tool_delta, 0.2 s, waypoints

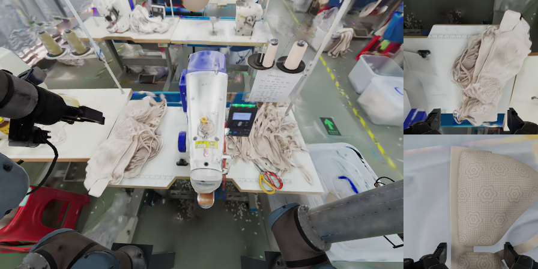R 712 854 129, 0 100 0, 14 0 99, 78. L -350 346 311, 1 88 47, -100 -1 6, 88. Camera 754, -3 81 59, 100 3 0

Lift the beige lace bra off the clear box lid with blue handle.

R499500503500500500500
